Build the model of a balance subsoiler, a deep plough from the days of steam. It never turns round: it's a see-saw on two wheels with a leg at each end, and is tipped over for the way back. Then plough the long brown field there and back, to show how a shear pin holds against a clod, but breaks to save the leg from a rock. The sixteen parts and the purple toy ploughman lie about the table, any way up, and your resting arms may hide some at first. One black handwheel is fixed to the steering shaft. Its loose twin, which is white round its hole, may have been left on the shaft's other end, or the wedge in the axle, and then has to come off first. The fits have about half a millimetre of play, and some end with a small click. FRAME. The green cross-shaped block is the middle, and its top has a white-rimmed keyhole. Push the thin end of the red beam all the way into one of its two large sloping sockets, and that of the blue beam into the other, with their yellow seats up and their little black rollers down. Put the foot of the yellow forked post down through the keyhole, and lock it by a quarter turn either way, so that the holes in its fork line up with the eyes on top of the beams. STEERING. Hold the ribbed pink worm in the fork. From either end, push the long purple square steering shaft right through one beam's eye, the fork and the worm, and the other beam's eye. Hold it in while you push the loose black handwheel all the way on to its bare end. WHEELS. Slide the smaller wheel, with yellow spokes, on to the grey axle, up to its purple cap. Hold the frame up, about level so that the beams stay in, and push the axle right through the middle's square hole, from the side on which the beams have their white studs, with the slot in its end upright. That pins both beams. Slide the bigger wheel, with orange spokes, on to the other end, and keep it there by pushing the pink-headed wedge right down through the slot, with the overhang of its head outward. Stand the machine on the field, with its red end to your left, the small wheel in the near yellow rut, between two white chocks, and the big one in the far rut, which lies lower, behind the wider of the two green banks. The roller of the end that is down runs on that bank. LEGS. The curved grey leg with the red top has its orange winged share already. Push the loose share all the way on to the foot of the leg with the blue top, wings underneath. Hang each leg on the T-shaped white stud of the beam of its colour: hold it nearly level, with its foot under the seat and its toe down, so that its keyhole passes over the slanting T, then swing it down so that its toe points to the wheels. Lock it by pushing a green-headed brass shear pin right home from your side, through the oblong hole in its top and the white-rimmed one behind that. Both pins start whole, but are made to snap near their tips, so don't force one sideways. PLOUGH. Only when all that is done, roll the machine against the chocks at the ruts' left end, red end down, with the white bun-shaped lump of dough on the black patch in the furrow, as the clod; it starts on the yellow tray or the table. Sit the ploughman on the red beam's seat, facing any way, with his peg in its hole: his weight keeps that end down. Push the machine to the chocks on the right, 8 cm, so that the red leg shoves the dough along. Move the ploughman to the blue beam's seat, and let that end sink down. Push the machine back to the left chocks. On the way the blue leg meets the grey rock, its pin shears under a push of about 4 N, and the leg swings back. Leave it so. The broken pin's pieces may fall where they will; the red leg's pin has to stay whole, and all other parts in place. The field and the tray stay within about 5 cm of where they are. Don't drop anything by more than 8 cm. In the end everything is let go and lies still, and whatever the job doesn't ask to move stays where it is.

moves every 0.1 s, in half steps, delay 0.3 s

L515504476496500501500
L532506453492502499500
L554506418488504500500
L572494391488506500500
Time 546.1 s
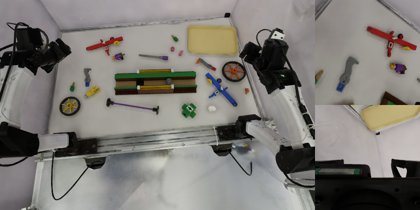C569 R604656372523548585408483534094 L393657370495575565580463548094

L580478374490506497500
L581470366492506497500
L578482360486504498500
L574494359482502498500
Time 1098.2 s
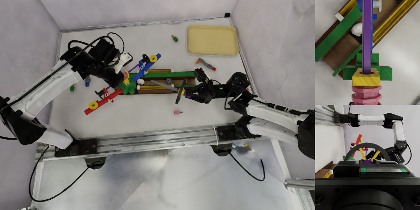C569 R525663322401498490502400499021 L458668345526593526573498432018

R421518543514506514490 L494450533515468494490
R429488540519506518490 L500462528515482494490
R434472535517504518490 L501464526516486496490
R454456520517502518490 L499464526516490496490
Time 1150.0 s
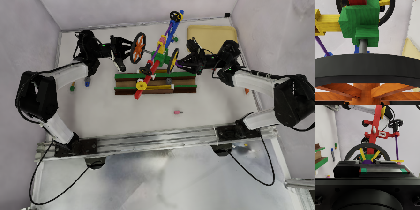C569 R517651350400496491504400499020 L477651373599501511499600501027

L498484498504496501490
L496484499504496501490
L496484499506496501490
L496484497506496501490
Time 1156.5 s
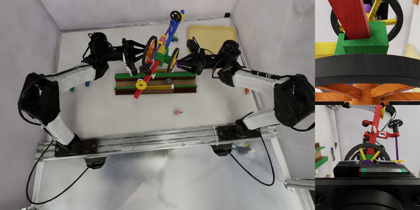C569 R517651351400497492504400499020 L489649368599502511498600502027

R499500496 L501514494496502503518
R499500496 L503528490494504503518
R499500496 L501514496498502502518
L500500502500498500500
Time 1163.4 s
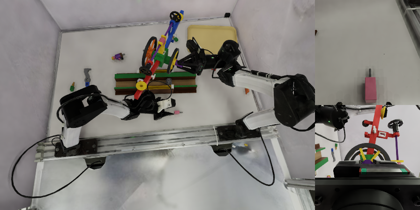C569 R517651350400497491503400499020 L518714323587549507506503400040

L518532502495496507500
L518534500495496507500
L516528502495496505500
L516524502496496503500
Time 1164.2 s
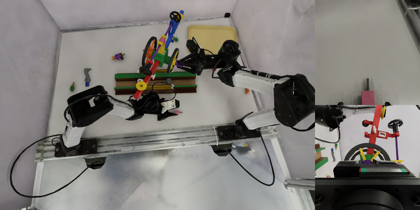C569 R517651350400497491503400499020 L523716323587549506505503400038

L512516502
L512518502
L508516501
L504512499
L500504502
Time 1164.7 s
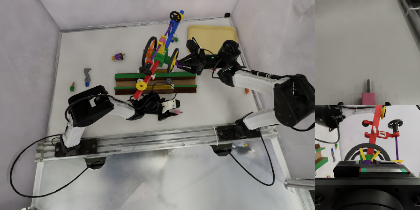C569 R517651350400497491503400499020 L524717324587549506505503400038

hold
hold
hold
hold
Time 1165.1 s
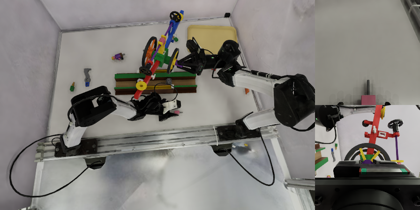C569 R517651350400497491503400499020 L524718324586550507507502400038

L500500500500500500492
L500500500500500500492
L500500500500500500484
L500500500500500500484
L500500500500500500484
L500500500500500500488
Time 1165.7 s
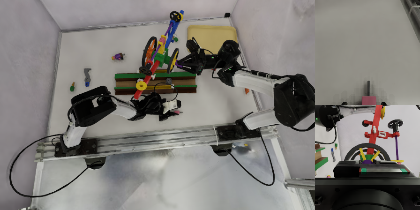C569 R517651350400497491503400499020 L524718324586550507507502400029

L500500500500500500490
L500500500500500500491
L500500500500500500495
L500502500500500500495
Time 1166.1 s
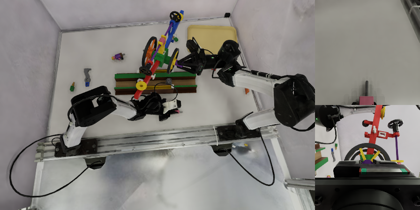C569 R517651350400497491503400499020 L524718324586550507507502400013

L500500500500500500495
hold
hold
hold
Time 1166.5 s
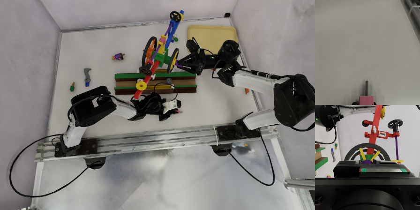C569 R517651350400497491503400499020 L524718324586550507507502400012

R500502502 L472484500494498503490
R499506506500504500490 L443468500489496506490
R500502502500502500490 L396452504474482505490
R500500500500500500490 L359434505460470503490
L335432506447454499490
L327442501439446496490
L326466495425436496490
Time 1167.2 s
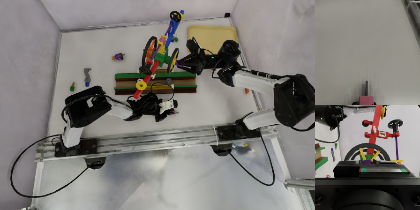C569 R517651350400497491503400499020 L516716323585553507511496401012

L328484499413428498490
L362474527403420497490
L391462547397414496490
L411452556389412499490
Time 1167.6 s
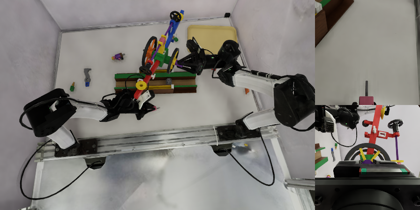C569 R517651350400497491503400499020 L488706325582554519541467415012

L417448556385412499490
R476502489504496501490 L409438540381410500490
R451504478511492505490 L396438522379408500490
R425520464511488505490 L386432491377406498490
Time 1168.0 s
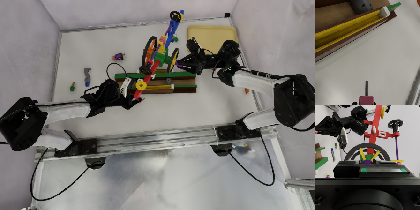C569 R517651350400497491503400499020 L475696338574561528567436461012

R412534457508486503490 L379424472378404496490
R412542457506488503490 L375418444380404494490
R412542461506490503490 L375412426382402492490
R413536465507492505490 L387418408388408493490
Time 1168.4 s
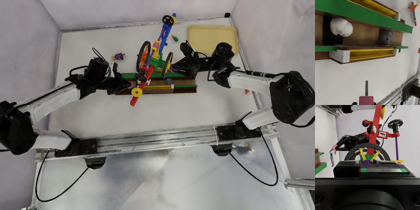C569 R509654345401496484504400498020 L463684347565570529568429519012

R412532463509492507490 L399424396396414492490
R412528461509492509490 L421444395412432494490
R412528459509492509490 L438458401427444494490
R422536462505492505490 L464484426447466499490
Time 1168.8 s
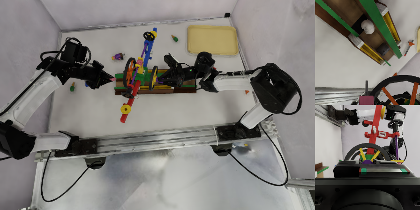C569 R496663336403499475501400500020 L447668346557579524541447574012

R433542465500492500490 L483500450466482501490
R450534474 L494506467478492501490
R459520483503498504490 L497508474484496500490
R475502493503500508490 L495506476486498502490
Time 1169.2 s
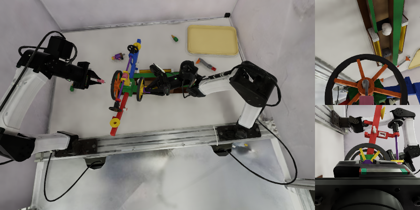C569 R481673327406500467500400500020 L439661338553583516517471594012

R486486500505500509490 L495506476488498502490
R495480505505502509490 L495506478488500502490
R497480504505502509490 L495506478488500502490
R497480504505502507490 L495504480490500501490
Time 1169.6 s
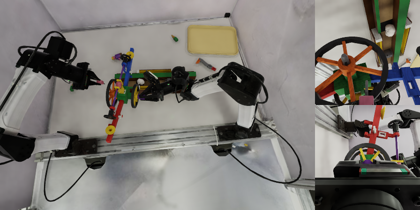C569 R477678324406502465497400502020 L439662337553584515515473595012

R497480504505502507490 L496502486494500499490
R498482502503500508490 L499500492
R498486502503500506490
R500490500 L502498498
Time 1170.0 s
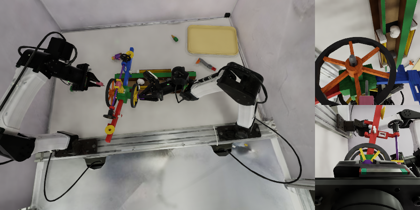C569 R477677325406501465498400501020 L438662335552585512515477596013

hold
hold
hold
hold
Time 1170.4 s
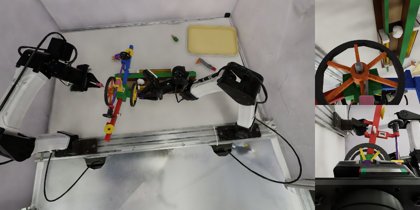C569 R476675325406499466501400499020 L438662334552585511516478596013

hold
hold
L501508494503500504490
L505516491
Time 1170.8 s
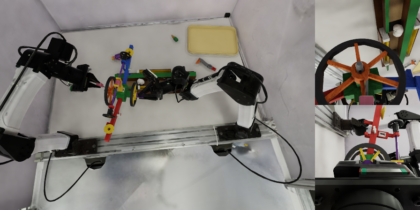C569 R476675325406499466502400499020 L438662334553584510516478596013

L506520487503498506490
L505518493503498508490
L506518499503498508490
L504520503503496506490
L503522504503496506490
L503512510
